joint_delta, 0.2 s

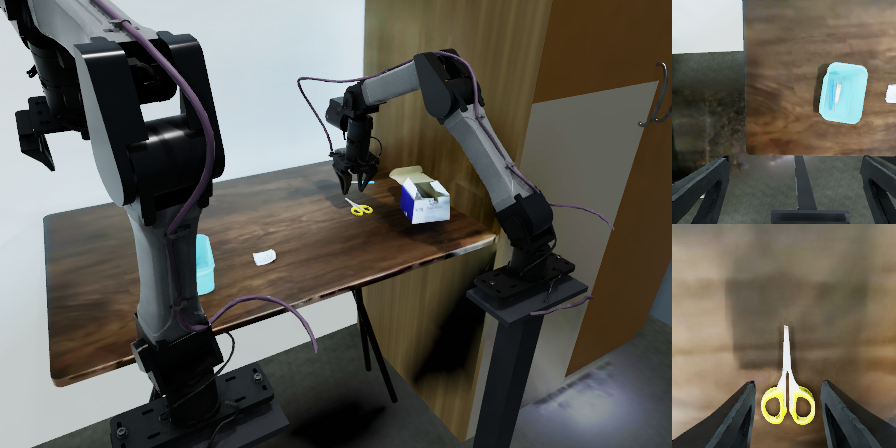R joints 10 137 113 -59 0 11, 483 -225 45, 12 2 -99, -2 -100 -3, 43. L joints 12 74 90 -79 5 12, 272 353 308, 44 0 -90, -1 -100 0, 89. Camera -462 357 549, 76 -43 -48, -49 -87 0

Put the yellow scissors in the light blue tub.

R507498496518522513501 L500500500500500500501
